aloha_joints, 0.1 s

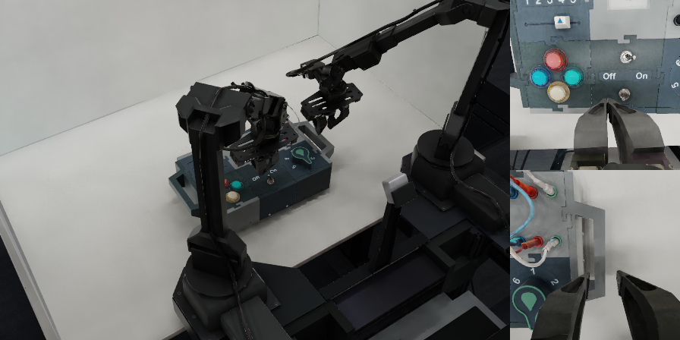R joints 31 -5 46 -11 40 43, 253 -161 129, 19 -2 -98, -5 -100 1, 29. L joints -54 -2 39 10 49 -59, 206 63 135, 17 2 -99, -4 -100 -2, 0. Camera -583 597 1072, 60 -39 -70, -55 -83 0
[-0.946, -0.040, 0.676, 0.183, 0.851, -1.034, 0.00, 0.548, -0.092, 0.811, -0.192, 0.706, 0.744, 0.43]

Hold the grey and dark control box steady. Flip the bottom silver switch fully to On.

[-0.947, -0.048, 0.672, 0.186, 0.849, -1.037, 0.00, 0.552, -0.099, 0.810, -0.194, 0.705, 0.744, 0.42]
